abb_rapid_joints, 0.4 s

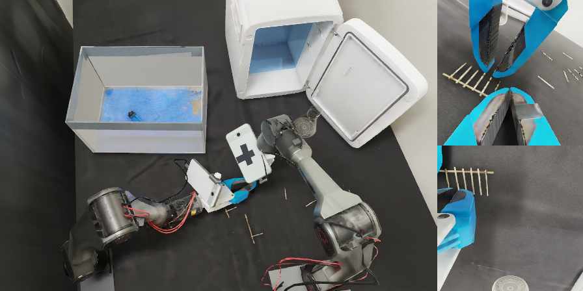R joints 9 105 -80 6 67 48, 311 -148 27, 2 9 -100, 91 41 5, 7. L joints 15 119 -36 1 -56 111, 261 -132 19, 47 -80 -38, -70 -60 40, 0. Camera 20 -30 968, 36 1 -93, 7 -100 1
T_ROB_R: MoveAbsJ [9.3,104.6,-80.2,6.3,67.2,47.6], vmax, fine, tool0;
T_ROB_R: g_MoveTo 7.0;
T_ROB_L: MoveAbsJ [14.5,119.0,-35.5,1.4,-56.5,110.5], vmax, fine, tool0;
T_ROB_L: g_MoveTo 0.0;

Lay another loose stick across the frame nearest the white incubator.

T_ROB_R: MoveAbsJ [4.6,97.4,-71.9,4.5,67.3,34.2], vmax, fine, tool0;
T_ROB_R: g_MoveTo 13.1;
T_ROB_L: MoveAbsJ [14.5,118.4,-36.0,1.3,-55.8,110.7], vmax, fine, tool0;
